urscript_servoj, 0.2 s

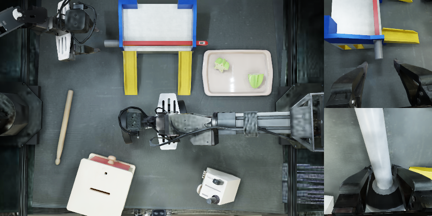R joints 1 22 5 -1 60 4, -14 -29 50, 3 3 -100, 100 0 3, 36. L joints 54 -7 44 -52 39 90, 215 182 104, 0 -64 -77, -100 -2 1, 51. Camera -1 1 854, 3 -1 -100, 1 -100 1
servoj([0.0256, 0.3857, 0.0786, -0.0245, 1.0525, 0.0622]) # right
rq_move(105) # right
servoj([0.9499, -0.1228, 0.7666, -0.9143, 0.6850, 1.5686]) # left
rq_move(43) # left

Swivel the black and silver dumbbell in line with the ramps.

servoj([0.0773, 0.3628, 0.1154, 0.0063, 1.0568, 0.1443]) # right
rq_move(255) # right
rq_move(38) # left
